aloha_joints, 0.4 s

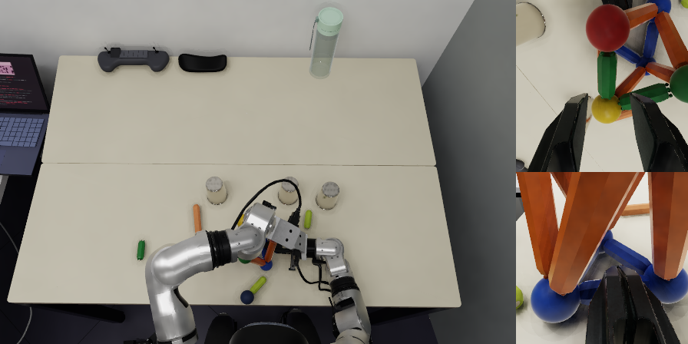R joints -33 -19 19 37 17 -16 72, 286 -19 33, 13 98 -16, 99 -13 2, 0. L joints -115 38 -91 -2 -24 49 -75, 296 -2 169, 20 1 -98, -88 45 -18, 31. Camera 39 2 1020, 42 -1 -91, -4 -100 -1
[-2.015, 0.661, -1.597, -0.039, -0.423, 0.849, -1.306, 0.38, -0.581, -0.336, 0.335, 0.639, 0.301, -0.285, 1.253, 0.00]

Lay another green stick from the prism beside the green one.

[-1.913, 0.620, -1.621, -0.023, -0.396, 0.858, -1.210, 0.39, -0.573, -0.337, 0.337, 0.645, 0.303, -0.272, 1.254, 0.00]
